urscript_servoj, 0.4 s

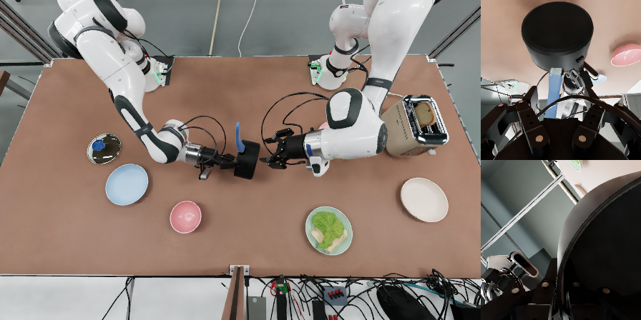R joints 15 42 19 -103 122 123 -28, 573 26 182, 22 97 -3, -63 12 -76, 7. L joints -14 23 -12 -97 -47 117 -76, 554 103 283, -20 -69 -69, 96 -27 0, 71. Camera 822 26 940, -33 -1 -94, 0 100 -1
servoj([0.2594, 0.7269, 0.3376, -1.8059, 2.1227, 2.1513, -0.4804]) # right
rq_move(233) # right
servoj([-0.2453, 0.3928, -0.2118, -1.7012, -0.8210, 2.0502, -1.3219]) # left
rq_move(47) # left

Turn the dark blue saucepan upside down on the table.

servoj([0.2547, 0.8263, 0.3542, -1.7345, 2.2077, 2.1192, -0.5381]) # right
rq_move(254) # right
